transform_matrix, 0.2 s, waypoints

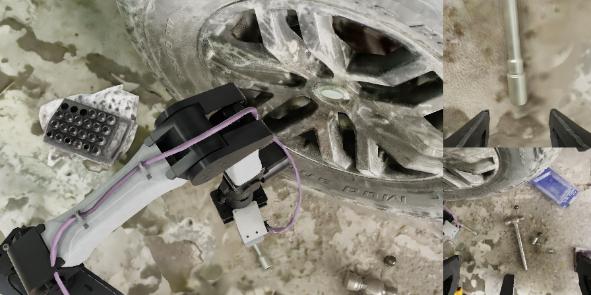R 277 -274 627, 46 1 -89, 1 -100 0, 90. L 310 75 73, -4 -8 -100, -84 55 -1, 45. Camera 68 -33 1138, 30 19 -93, 54 -84 0
right matrix: 0.888 0.013 0.461 0.277 0.011 -1.000 0.007 -0.274 0.461 -0.001 -0.888 0.627; gripper: 0.090
left matrix: -0.547 -0.836 -0.037 0.310 -0.833 0.548 -0.077 0.075 0.085 -0.011 -0.996 0.073; gripper: 0.045

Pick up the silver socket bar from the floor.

left matrix: -0.520 -0.854 -0.027 0.313 -0.850 0.520 -0.078 0.073 0.081 -0.017 -0.997 0.066
